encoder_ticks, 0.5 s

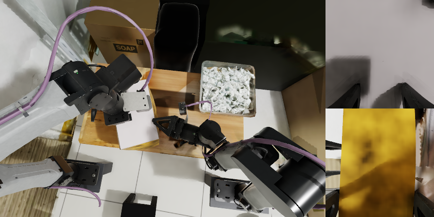R joints 44 109 17 81 -32 78, 204 12 114, 23 96 -16, 7 -18 -98, 76. L joints -40 89 75 -71 1 31, 218 125 174, 5 -7 -100, -94 -33 -2, 44. Camera 102 -14 701, 26 3 -97, 11 -99 0
2550,3293,2244,2973,1684,2934,76,1598,3057,2897,1237,2063,2400,44

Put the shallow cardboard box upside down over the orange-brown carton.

2549,3299,2238,2975,1686,2925,74,1600,3077,2869,1254,2067,2402,45
